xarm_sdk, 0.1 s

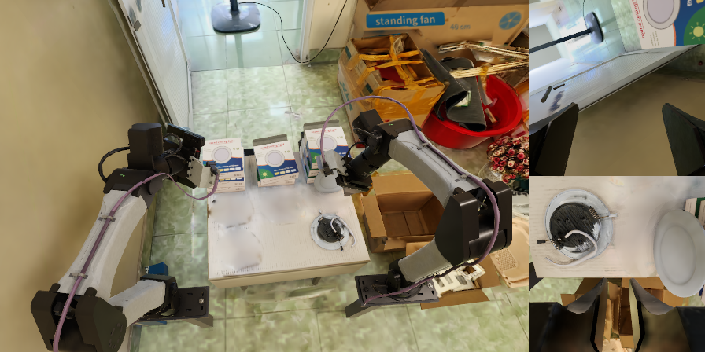R 255 -196 133, -5 48 -88, 100 2 -5, 22. L 355 235 250, 70 -41 -59, -51 29 -81, 87. Camera -131 41 896, 51 -1 -86, -6 -100 -2
right.set_servo_cartesian([255.1, -195.9, 133.0, -176.8, -28.8, 89.8])
right.set_gripper_position(219)
left.set_servo_cartesian([355.0, 235.2, 250.1, -126.2, -0.5, -120.0])
left.set_gripper_position(846)

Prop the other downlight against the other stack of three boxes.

right.set_servo_cartesian([225.7, -189.4, 110.7, -179.0, -29.3, 89.4])
right.set_gripper_position(227)
left.set_servo_cartesian([355.0, 235.2, 250.0, -126.2, -0.5, -120.0])
left.set_gripper_position(850)
